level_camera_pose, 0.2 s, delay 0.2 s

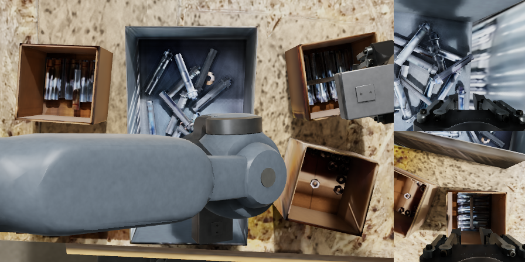R 216 669 15, 0 100 0, -18 0 98, 28. L -63 783 -81, -35 94 0, -94 -35 -3, 23. Camera 836, 0 100 -7, 100 0 0
R554667254500600500482500598028 L484696230465594500406465497023

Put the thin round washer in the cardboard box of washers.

L492693240479598500415482450025
